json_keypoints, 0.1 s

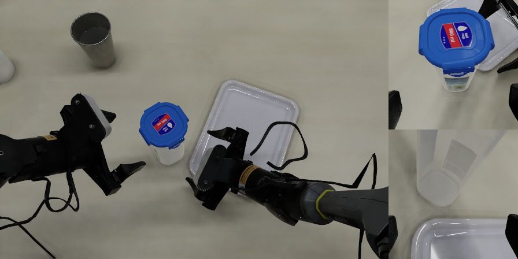R 250 -20 69, 47 61 -63, 88 -40 27, 99. L 241 125 186, 40 -57 -72, -83 -56 -1, 99. Camera 46 -7 782, 35 1 -94, 3 -100 0
{"right": {"points": [193.5, -93.4, 145.7, 197.5, 3.8, 53.7, 302.0, -43.4, 85.3]}, "left": {"points": [193.4, 193.4, 272.5, 192.2, 91.7, 185.5, 290.3, 158.8, 186.9]}}

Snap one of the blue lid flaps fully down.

{"right": {"points": [203.5, -80.1, 178.2, 205.0, 0.5, 71.3, 310.6, -39.1, 109.0]}, "left": {"points": [191.2, 193.2, 271.4, 188.1, 90.2, 185.7, 287.0, 157.1, 184.9]}}
